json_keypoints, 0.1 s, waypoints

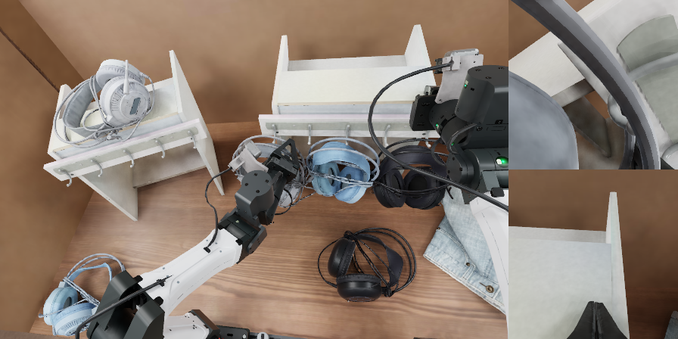R 446 -232 426, 95 4 -32, 4 -100 0, 0. L 409 50 303, 97 -24 -6, -8 -53 85, 42. Camera -9 -15 859, 53 20 -82, 11 -98 -17
{"right": {"points": [332.5, -237.0, 464.2, 445.6, -222.2, 425.5, 446.5, -242.2, 425.6]}, "left": {"points": [292.3, 78.8, 309.9, 406.2, 34.0, 329.1, 411.0, 66.5, 276.8]}}

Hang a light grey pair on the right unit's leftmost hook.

{"right": {"points": [340.8, -235.5, 444.6, 449.8, -221.4, 395.3, 450.6, -241.4, 395.3]}, "left": {"points": [292.2, 79.0, 307.1, 405.7, 28.1, 333.6, 411.1, 72.8, 262.4]}}
